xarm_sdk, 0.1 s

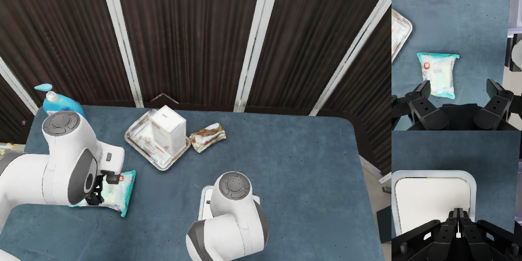R 281 -88 183, 1 1 -100, -100 7 -1, 1. L 324 258 312, -3 0 -100, -100 -1 3, 85. Camera 57 -13 1129, 49 2 -87, 6 -100 1
right.set_servo_cartesian([280.9, -87.9, 182.9, -179.4, 0.4, -94.1])
right.set_gripper_position(13)
left.set_servo_cartesian([324.5, 258.2, 312.3, 178.1, 0.2, -89.7])
left.set_gripper_position(849)

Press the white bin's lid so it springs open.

right.set_servo_cartesian([274.9, -88.8, 191.9, -179.8, 0.2, -94.0])
right.set_gripper_position(4)
